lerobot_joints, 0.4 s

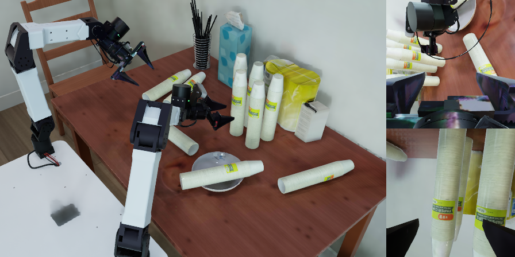R joints 36 130 90 15 61 14, 528 -81 161, 89 -41 -21, 40 91 -11, 80. L joints -3 88 79 -48 46 -70, 361 170 254, 36 -72 -59, -66 25 -71, 79. Camera -237 -854 988, 48 60 -64, 78 -62 0
{"right_j1.pos": 35.9, "right_j2.pos": 129.6, "right_j3.pos": 90.5, "right_j4.pos": 15.1, "right_j5.pos": 60.9, "right_j6.pos": 13.9, "right_grip.pos": 91, "left_j1.pos": -3.2, "left_j2.pos": 87.6, "left_j3.pos": 78.9, "left_j4.pos": -48.1, "left_j5.pos": 45.8, "left_j6.pos": -70.4, "left_grip.pos": 89}

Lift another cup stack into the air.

{"right_j1.pos": 30.3, "right_j2.pos": 123.8, "right_j3.pos": 84.2, "right_j4.pos": 6.6, "right_j5.pos": 52.8, "right_j6.pos": 18.6, "right_grip.pos": 91, "left_j1.pos": -3.2, "left_j2.pos": 87.6, "left_j3.pos": 78.9, "left_j4.pos": -48.0, "left_j5.pos": 45.8, "left_j6.pos": -70.4, "left_grip.pos": 91}
